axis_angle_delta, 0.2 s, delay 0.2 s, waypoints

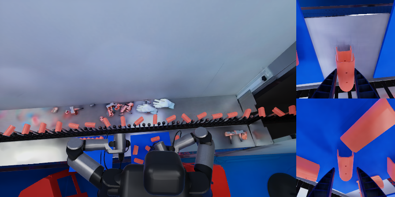R 221 23 51, 16 25 -96, -83 56 0, 41. L 257 249 57, 14 13 -98, -10 99 11, 31. Camera 58 26 1291, 45 2 -89, 2 -100 -1

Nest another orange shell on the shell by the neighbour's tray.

right position: 0.1 0.2 -0.8; rotation: 0.56 0.38 0.74 0.2; gripper: 4.3
left position: 0.1 0.1 -0.2; rotation: 0.44 -0.86 0.28 0.4; gripper: 2.0
